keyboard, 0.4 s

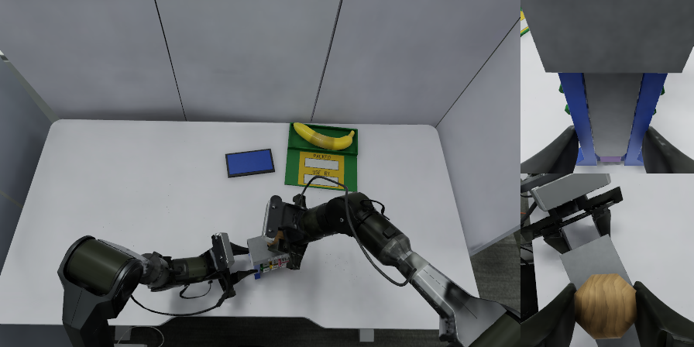R 47 752 238, -50 86 6, 13 0 99, 38. L -8 893 224, 84 49 24, 27 0 -96, 46. Camera 952, 2 89 46, 100 -2 0

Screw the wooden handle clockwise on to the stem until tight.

R> a1 w1 e12 j1 x38 L> x46
